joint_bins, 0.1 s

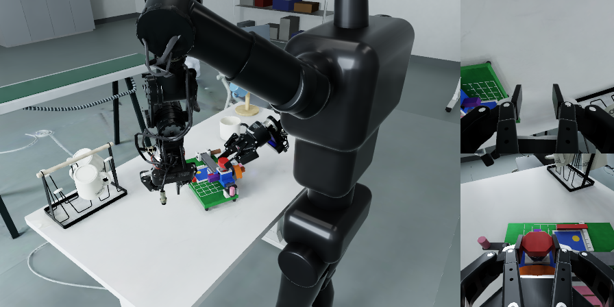R joints 54 -17 -11 96 62 4 21, 305 57 111, 39 78 -49, 89 -45 0, 42. L joints -124 49 79 -115 -110 5 0, 305 297 145, 28 -19 -94, 58 81 1, 40. Camera -257 801 704, 50 -69 -52, -81 -59 0

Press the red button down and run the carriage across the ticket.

128 128 128 128 128 128 128 101 127 129 129 130 129 129 130 116
